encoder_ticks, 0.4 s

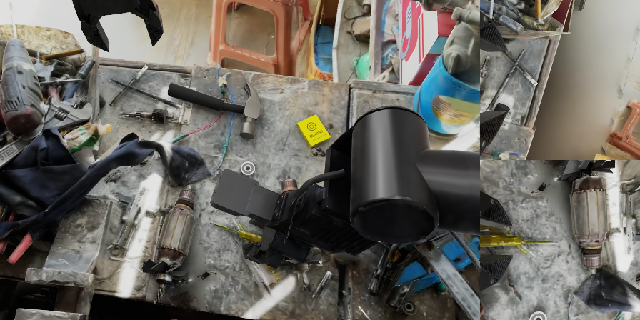R joints -91 -34 97 -124 -99 62 -18, 294 13 35, 5 33 -94, 99 -15 0, 37. L joints -101 38 -103 -53 173 54 74, 570 284 128, 7 3 -100, 33 -94 -1, 74. Camera 155 12 725, 36 7 -93, 18 -98 0
1011,1660,3154,636,923,2755,1841,37,898,2475,876,1444,4013,2662,2895,74

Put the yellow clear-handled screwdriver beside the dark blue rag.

1029,1661,3167,644,951,2745,1848,36,898,2475,876,1444,4013,2662,2895,75
